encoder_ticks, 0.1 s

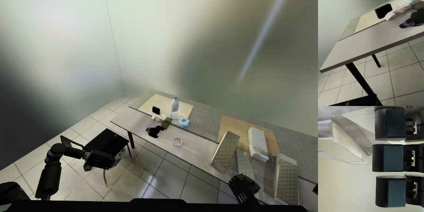R joints 72 -47 -144 -54 79 -72 -99, 271 -594 58, 13 -96 -23, -87 0 -50, 0, tips -113 -77 120, -79 -72 106, -56 -89 106, -34 -108 99. L joints -76 -67 -141 87 -69 -111 -2, 471 400 117, 90 27 -34, 28 -96 -2, 114, tips -111 42 144, -161 174 130, -136 197 129, -109 216 121. Torso joints 164. Base. Camera 38 0 904, 79 1 -61, 1 -100 1
2872,1513,409,1429,2949,1232,921,0,-113,-77,120,-79,-72,106,-56,-89,106,-34,-108,99,1189,1284,448,3041,1266,788,2024,114,-111,42,144,-161,174,130,-136,197,129,-109,216,121,164,0,0,2048

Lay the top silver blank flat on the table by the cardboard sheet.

2867,1557,419,1368,2981,1302,927,0,-114,-76,120,-79,-72,106,-56,-89,106,-35,-108,99,1189,1284,448,3041,1266,788,2024,114,-112,41,144,-161,174,130,-136,197,129,-109,215,121,164,0,0,2048
